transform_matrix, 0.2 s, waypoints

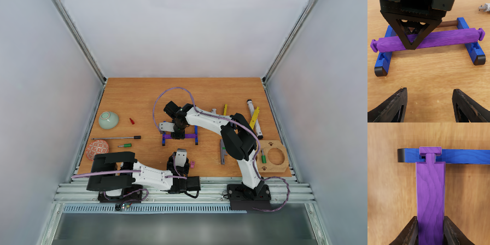R 279 53 58, 0 27 -96, 100 3 1, 22. L 165 28 75, 90 -4 -43, -7 -99 -7, 46. Camera -107 4 858, 51 0 -86, 0 -100 0
right matrix: -0.034 0.999 0.002 0.279 0.963 0.032 0.269 0.053 0.269 0.011 -0.963 0.058; gripper: 0.022
left matrix: 0.421 -0.073 0.904 0.165 -0.096 -0.995 -0.035 0.028 0.902 -0.072 -0.426 0.075; gripper: 0.046

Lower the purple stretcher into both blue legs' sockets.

right matrix: -0.029 1.000 -0.007 0.278 0.965 0.030 0.259 0.053 0.260 0.001 -0.966 0.054; gripper: 0.000
left matrix: 0.421 -0.073 0.904 0.165 -0.096 -0.995 -0.035 0.028 0.902 -0.072 -0.426 0.074
